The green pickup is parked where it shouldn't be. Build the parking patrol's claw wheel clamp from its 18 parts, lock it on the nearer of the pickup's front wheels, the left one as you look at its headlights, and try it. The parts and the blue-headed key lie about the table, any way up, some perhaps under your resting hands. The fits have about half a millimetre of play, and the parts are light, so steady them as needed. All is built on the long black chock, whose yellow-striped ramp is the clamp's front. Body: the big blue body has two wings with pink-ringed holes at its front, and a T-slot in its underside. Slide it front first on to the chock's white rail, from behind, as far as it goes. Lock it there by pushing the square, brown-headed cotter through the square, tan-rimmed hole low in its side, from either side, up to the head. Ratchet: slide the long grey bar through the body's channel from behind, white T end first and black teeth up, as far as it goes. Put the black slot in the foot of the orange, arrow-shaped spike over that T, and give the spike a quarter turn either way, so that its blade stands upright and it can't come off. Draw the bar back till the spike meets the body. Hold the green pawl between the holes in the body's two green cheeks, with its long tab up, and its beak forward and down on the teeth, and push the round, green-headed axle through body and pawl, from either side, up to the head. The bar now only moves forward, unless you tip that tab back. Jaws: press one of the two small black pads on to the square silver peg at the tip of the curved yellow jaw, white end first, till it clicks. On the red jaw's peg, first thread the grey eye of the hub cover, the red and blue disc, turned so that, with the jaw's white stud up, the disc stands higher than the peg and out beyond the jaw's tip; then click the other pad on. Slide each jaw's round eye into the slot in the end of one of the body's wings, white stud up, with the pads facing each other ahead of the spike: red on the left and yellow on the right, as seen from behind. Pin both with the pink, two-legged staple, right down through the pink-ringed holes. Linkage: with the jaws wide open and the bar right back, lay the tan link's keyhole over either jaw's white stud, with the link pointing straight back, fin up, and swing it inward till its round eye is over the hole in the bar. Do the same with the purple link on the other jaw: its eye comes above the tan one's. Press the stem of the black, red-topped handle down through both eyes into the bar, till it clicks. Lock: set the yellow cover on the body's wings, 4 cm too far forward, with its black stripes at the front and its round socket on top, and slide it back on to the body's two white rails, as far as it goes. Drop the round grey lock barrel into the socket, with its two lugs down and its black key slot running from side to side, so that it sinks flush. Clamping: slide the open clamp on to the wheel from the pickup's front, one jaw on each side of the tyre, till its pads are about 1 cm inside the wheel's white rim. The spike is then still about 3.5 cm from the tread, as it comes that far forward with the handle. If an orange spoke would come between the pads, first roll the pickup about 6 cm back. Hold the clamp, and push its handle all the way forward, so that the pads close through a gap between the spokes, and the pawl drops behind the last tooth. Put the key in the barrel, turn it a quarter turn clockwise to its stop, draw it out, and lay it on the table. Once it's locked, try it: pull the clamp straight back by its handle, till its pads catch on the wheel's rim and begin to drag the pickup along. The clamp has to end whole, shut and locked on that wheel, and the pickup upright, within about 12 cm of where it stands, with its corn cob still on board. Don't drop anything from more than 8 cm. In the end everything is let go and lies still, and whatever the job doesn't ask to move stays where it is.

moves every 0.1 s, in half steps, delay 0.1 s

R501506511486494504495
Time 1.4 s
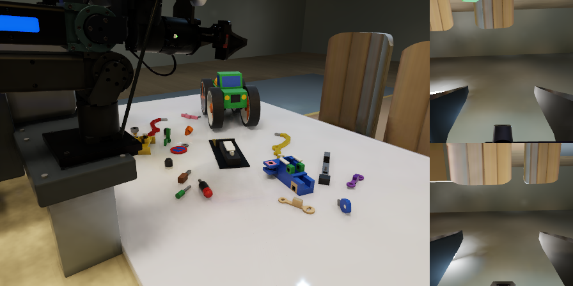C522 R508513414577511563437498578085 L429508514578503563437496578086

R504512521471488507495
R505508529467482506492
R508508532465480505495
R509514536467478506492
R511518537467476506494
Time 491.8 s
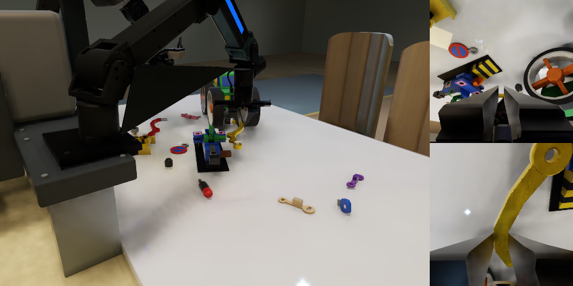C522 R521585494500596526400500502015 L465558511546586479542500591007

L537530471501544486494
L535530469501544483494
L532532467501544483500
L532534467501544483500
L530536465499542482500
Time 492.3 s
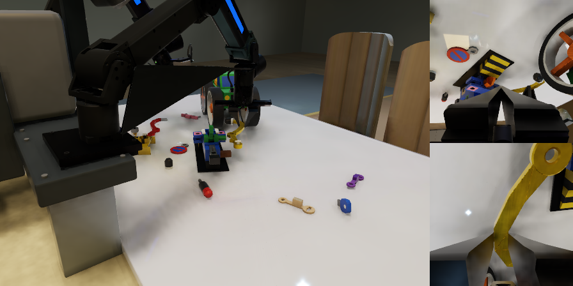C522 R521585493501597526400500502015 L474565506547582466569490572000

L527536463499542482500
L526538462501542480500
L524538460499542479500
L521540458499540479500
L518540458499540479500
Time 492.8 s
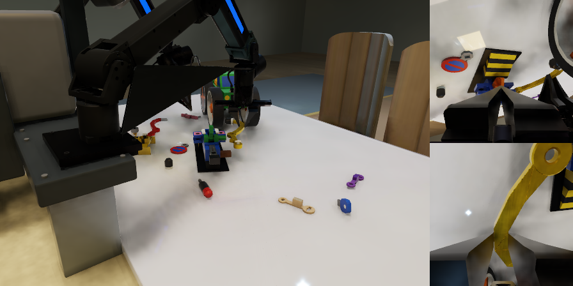C522 R521585493501597526400500502015 L481574500546576454585476546000

L517542460498532483500
L513540462496522489500
L508536468495514493500
L506528474494510495500
L503524477494506498500
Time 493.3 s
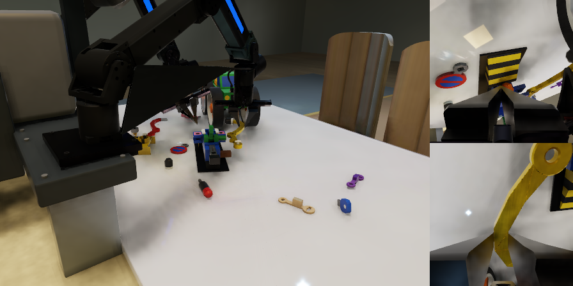C522 R521585493501597526400500502015 L486582494545572447589465528000

L500520477494504501500
L499518479494502501500
L498518480493502502500
L497518482493500502500
L497518482493500505500
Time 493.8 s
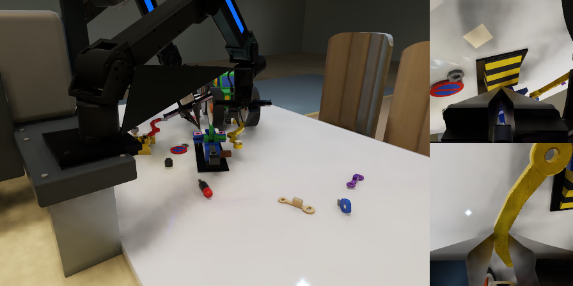C522 R521585493501597526400500502015 L488586492545571446589463526000

L497518482493500505500
L491514485493500505500
L490510487495500503500
L490508490495500503500
L490508490495500503500
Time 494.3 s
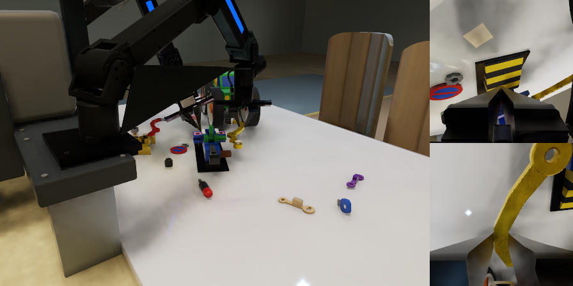C522 R521585493501597526400500502015 L489587491545571446589463526000

L489508488493500505500
L489508488493500505500
L489508488493500505500
L489506488493500505500
L489506488493500505500
L492504491495500503500
L492504491
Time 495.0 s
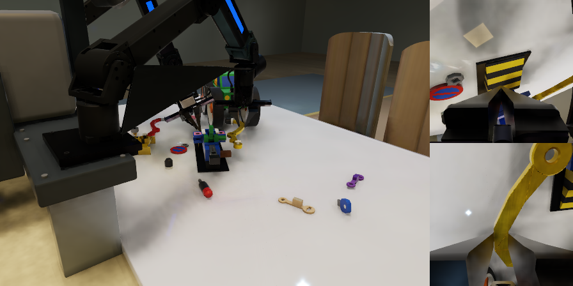C522 R521585493501597526400500502015 L489588491545571446589463526000

L492504491
L492504491
L492504491
L492504491
L493504492
L495502496
L497500497
hold
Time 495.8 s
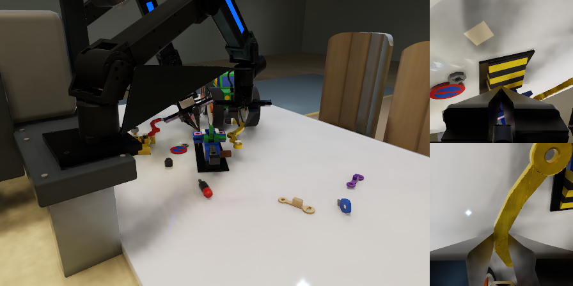C522 R521585493501597526400500502015 L488588490544570444590465526000

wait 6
R497500500 L506510492
R496502499501500496490 L510518488
R496502499 L513518487
R496496502 L513512493
R501488508 L510512500
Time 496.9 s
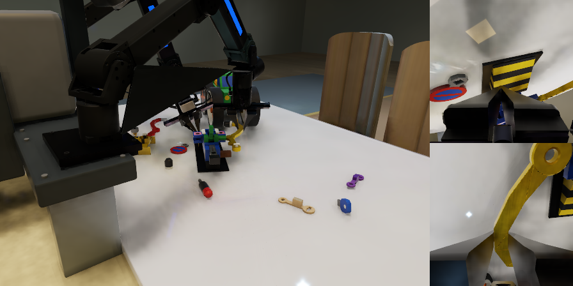C522 R520586492502597525400501502015 L488591487543570443590466527000

R502488507 L506514502
R501490506 L504512501
R501492506 L506512502
R501490506 L505514504
R502492504 L505514504
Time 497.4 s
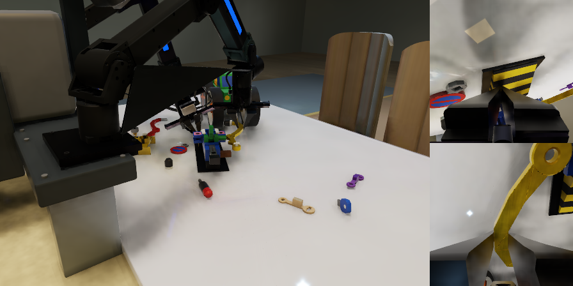C522 R520586493502597525400502502015 L489593487544569443590466527000

R502494501 L502514504
R502494501 L502514504507502501500
R500496503 L502514504507502501500
R500496503 L500514503506500502500
R502496501 L497514503507500503500
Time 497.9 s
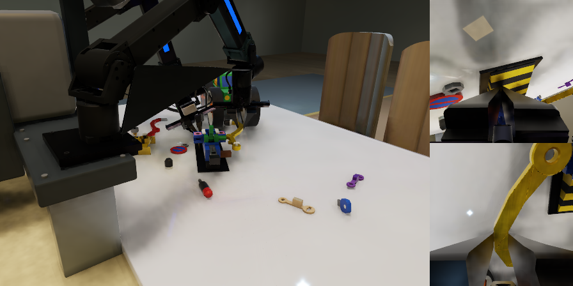C522 R520586493502597526400502502015 L490593487544568442590465527000

R502496501 L497514503507500503500
R502496501 L497514503507500503500
R502496501 L497514503507500503500
R502494501 L497514503507500503500
R500494503 L497514503507500503500
R500496503 L497514503507500503500
L499512502506500502500
L497512503506500502500
L497512503506500502500
L499512502506500502500
R499500502498500509490 L499512502506500502500
R498504499498500519490 L497512503506500502500
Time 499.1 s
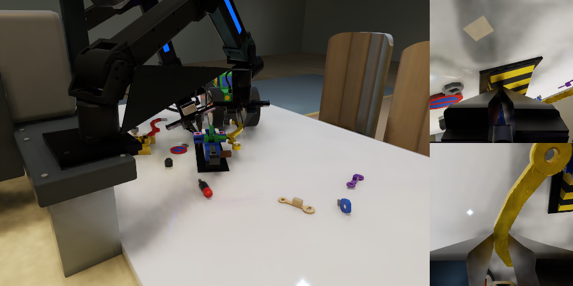C522 R520585493502597526400502502015 L490593487544568442590465527000

R494512495496500527490 L497512503506500502500
R489522486493498531490 L497512503506500502500
R486518486494498521490 L499512502506500502500
R482510491497498510490 L497512503506500502500
R483506496 L499512502506500502500
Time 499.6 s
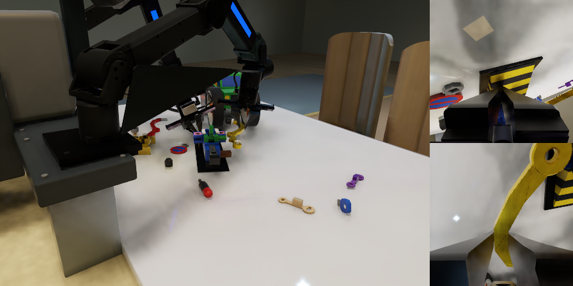C522 R521586493489596524401488503015 L490593487544568442590465527000

R486506499 L497512503506500502500
R492502501 L497512503506500502500
R492502501 L497512503506500502500
R492504501 L497512503506500502500
R493506502 L499512502506500502500
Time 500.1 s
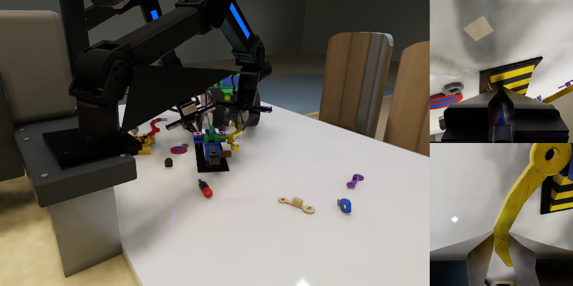C522 R519587493488596524401487503015 L490593487544568442590465527000

R493506502 L497512503506500502500
R493508502 L497512503506500502500
R493504502503498500490 L497512503506500502500
R493502502503498497490 L499512502506500502500
R492502501501500493490 L499512502506500502500
R492502501501500493490 L497512503506500502500
R492500501501500493490 L497512503506500502500
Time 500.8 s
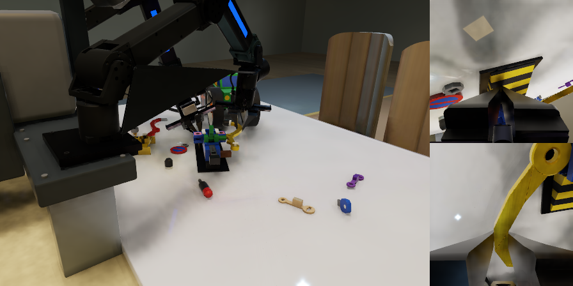C522 R519587493492597525400491502015 L490593487544568442590465527000

R494500501501500493490 L497512503506500502500
R494500501501500493490 L497512503506500502500
R494500501501500493490 L497512503506500502500
R494500501501500493490 L499512502506500502500
R496498499501500493490 L497512503506500502500
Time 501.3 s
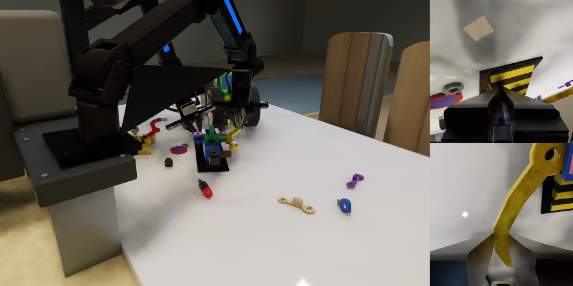C522 R518586493499597525400498502015 L490593487544568442590465527000

R496498499501500493490 L497512503506500502500
R496498499501500493490 L499512502506500502500
L499512502506500502500
L497512503506500502500
L497512503506500502500
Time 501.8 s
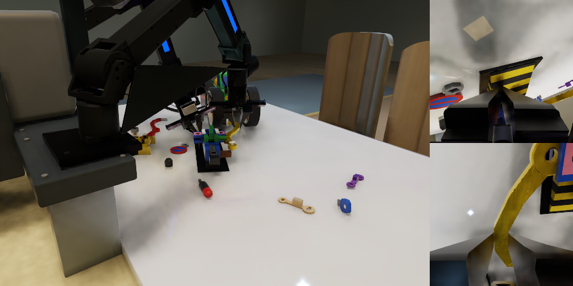C522 R517585493503597526400503502015 L490593487544568442590465527000

L499512502506500502500
L499512502506500502500
L497512503506500502500
L497512503506500502500
L497512503506500502500
L499512502506500502500
L499512502506500502500
L497512503506500502500
L497512503506500502500
L499512502506500502500
R493500499 L497512503506500502500
R488500498 L497512503506500502500
R486500499 L499512502506500502500
R486502499 L497512503506500502500
R486502499 L497512503506500502500
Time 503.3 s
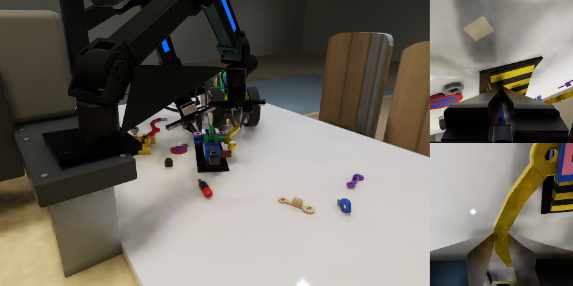C522 R518585493506596526400505503015 L490593487544568442590465527000

R486502499 L499512502506500502500
R486502499 L497512503506500502500
R486502499 L497512503506500502500
R486502499 L497512503506500502500
R487502500 L499512502506500502500
R489502501 L499512502506500502500
R489502501 L497512503506500502500
R489502501 L499512502506500502500
R489502501 L497512503506500502500
R489502501 L497512503506500502500
R489502501 L497512503506500502500
R489502501 L499512502506500502500
R489502501 L499512502506500502500
R490502500 L497512503506500502500
R492502501 L497512503506500502500
R494502501 L497512503506500502500
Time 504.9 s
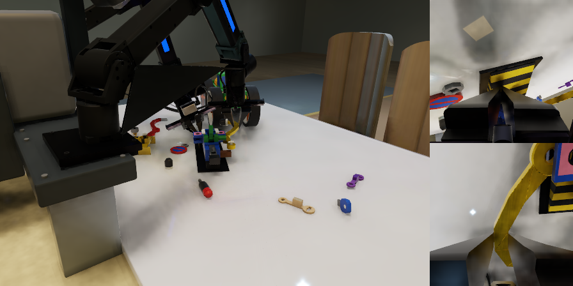C522 R515585493504597526400503502015 L490593487544568442590465527000

R513500500 L499512502506500502500
R524496499501504493490 L499512502506500502500
R524496499501504493490 L497512503506500502500
R524496499501504493490 L497512503506500502500
R524496499501504493490 L497512503506500502500
R526496500501504493490 L499512502506500502500
R523498500501504493490 L497512503506500502500
R521498499501502493490 L497512503506500502500
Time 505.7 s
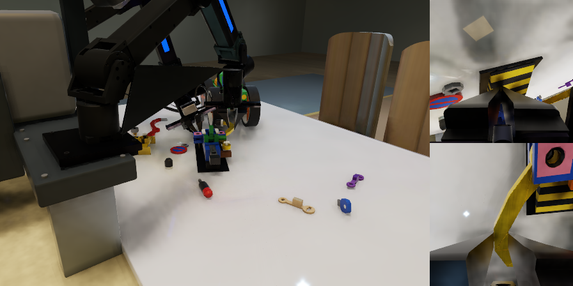C522 R513585493500597525400500501015 L490593487544568442590465527000

R521496499501502493490 L497512503506500502500
R520496501501502493490 L497512503506500502500
R520496501501502493490 L497512503506500502500
R520496501501502493490 L497512503506500502500
R521496499501502493490 L497512503506500502500
R520496501501502493490 L497512503506500502500
R518496499501502493490 L497512503506500502500
R517498501501502493490 L497512503506500502500
R517496501502502494490 L496512502506500502500
R517496501502500494490 L497512503506500502500
R516498500502500494490 L497512503506500502500
R513498500 L497512503506500502500
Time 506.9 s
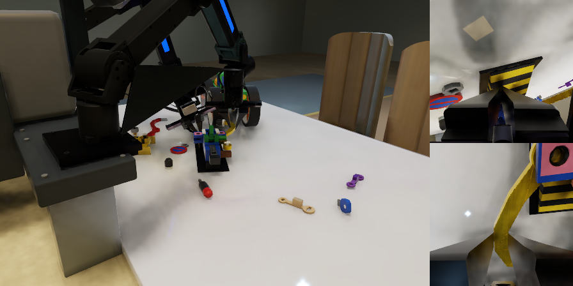C522 R514585493501597525400501502015 L490593487544568442590465527000

R513498500 L496512502506500502500
R513498500 L497512503506500502500
R513498500 L497512503506500502500
R513498500 L497512503506500502500
R513498500 L497512503506500502500
R513498500 L497512503506500502500
R510498500 L496512502506500502500
R507498501 L496512502506500502500
R507498501 L497512503506500502500
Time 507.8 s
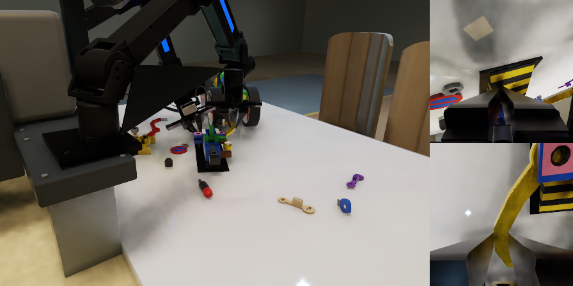C522 R514585493502597526400501502015 L490593487544568442590465527000

R507498501 L497512503506500502500
R507498501 L496512502506500502500
R507498501 L497512503506500502500
R507498501 L497512503506500502500
R507498501 L497512503506500502500
R507500501 L496512502506500502500
R507500501 L496512502506500502500
R507498501 L496512502506500502500
R506498502 L496512502505500504500
R500500500 L496512502505500504500
R493500499 L496512502505500504500
